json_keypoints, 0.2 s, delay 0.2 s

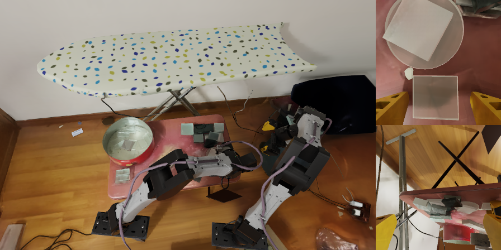R 380 -343 114, 22 47 -86, -97 15 -17, 94. L 264 -159 14, 41 7 -91, 12 -99 -2, 65. Camera -98 -18 868, 57 3 -82, 8 -100 2
{"right": {"points": [354.3, -398.8, 216.4, 436.0, -351.2, 123.1, 325.0, -333.9, 104.3]}, "left": {"points": [215.4, -166.7, 122.8, 269.7, -201.0, 12.9, 259.2, -116.6, 14.3]}}

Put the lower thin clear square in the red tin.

{"right": {"points": [354.3, -398.5, 216.6, 436.1, -350.9, 123.3, 325.0, -333.8, 104.3]}, "left": {"points": [214.5, -165.3, 119.7, 267.9, -194.7, 9.4, 258.4, -118.5, 11.2]}}
